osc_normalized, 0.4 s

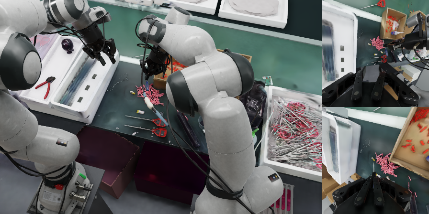R 501 119 135, -30 34 -89, 32 -85 -43, 1. L 437 260 269, -16 -42 -89, 10 -91 41, 47. Camera -240 -148 1151, 51 14 -85, 26 -96 0

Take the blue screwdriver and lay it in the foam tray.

[0.040, -0.188, 0.141, 0.133, 0.203, -0.368, 0.99, 0.034, -0.469, -0.073, -0.137, -0.058, 0.153, -0.03]
